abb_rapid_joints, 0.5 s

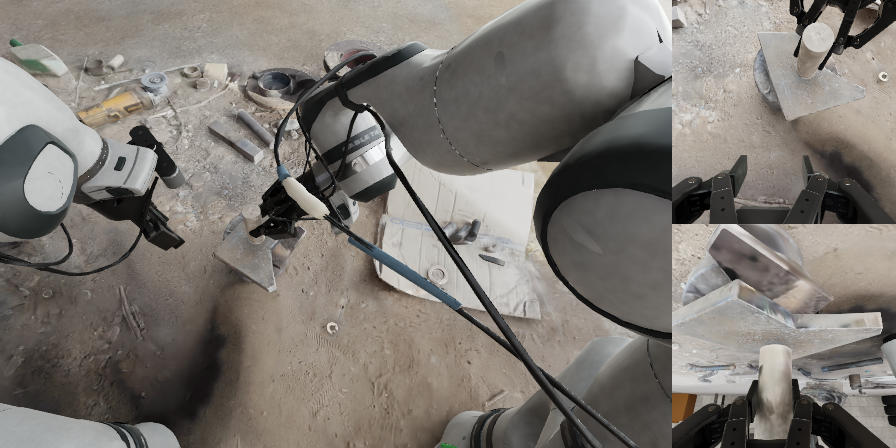R joints 47 12 -16 -132 85 128 45, 406 122 186, -12 80 -58, -99 -16 -1, 37. L joints -12 -38 13 -166 -4 137 52, 354 265 239, 15 -19 -97, -79 -62 0, 62. Camera -5 -1 769, 58 -6 -81, -4 -100 5
T_ROB_R: MoveAbsJ [47.1,11.7,-16.2,-132.2,85.0,128.3,45.2], vmax, fine, tool0;
T_ROB_R: g_MoveTo 36.8;
T_ROB_L: MoveAbsJ [-12.2,-38.4,12.6,-165.7,-3.6,136.9,52.1], vmax, fine, tool0;
T_ROB_L: g_MoveTo 61.8;

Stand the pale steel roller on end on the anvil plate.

T_ROB_R: MoveAbsJ [46.8,13.8,-16.0,-131.8,87.6,127.7,43.1], vmax, fine, tool0;
T_ROB_R: g_MoveTo 0.0;
